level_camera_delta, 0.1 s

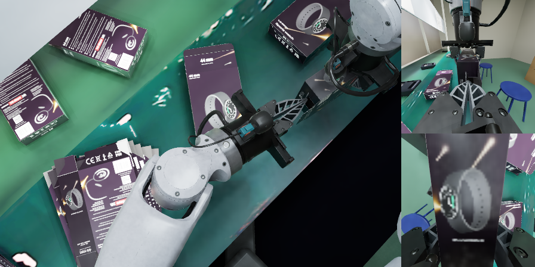R 250 835 323, 0 100 0, -58 0 82, 41. L 167 823 263, 80 20 57, 58 0 -82, 0. Camera 983, 0 97 25, 100 0 0

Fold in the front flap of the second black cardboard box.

R500500500500500500459 L477501482500500500500
